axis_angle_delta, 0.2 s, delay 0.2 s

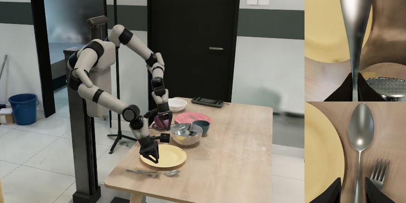R 473 -382 74, 39 24 -89, 22 -96 -16, 26. L 446 -130 112, 28 -17 -95, -39 88 -27, 5. Camera 921 -1650 840, -32 88 -34, 94 35 0

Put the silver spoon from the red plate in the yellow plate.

right gripper: 2.7
left position: -0.6 -7.3 -4.7; rotation: -0.66 -0.75 0.01 1.8; gripper: 0.0
